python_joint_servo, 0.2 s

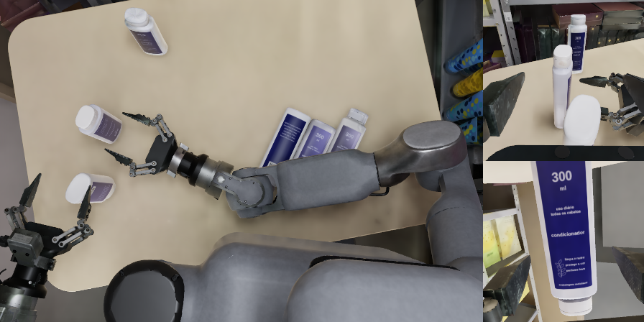R joints -14 85 -81 95 -138 -15 -34, 245 378 102, 31 95 0, -95 31 0, 79. L joints 160 -87 -89 -128 -65 -24 51, 135 420 234, 96 -12 -26, -12 -99 0, 88. Camera 146 117 1045, 7 0 -100, 11 -99 0
right.servo_j([-0.241, 1.477, -1.412, 1.655, -2.403, -0.257, -0.593])
right.gripper.move(0.079)
left.servo_j([2.786, -1.514, -1.549, -2.236, -1.126, -0.416, 0.882])
left.gripper.move(0.088)

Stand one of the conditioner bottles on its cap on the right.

right.servo_j([-0.271, 1.508, -1.368, 1.614, -2.414, -0.231, -0.559])
right.gripper.move(0.080)
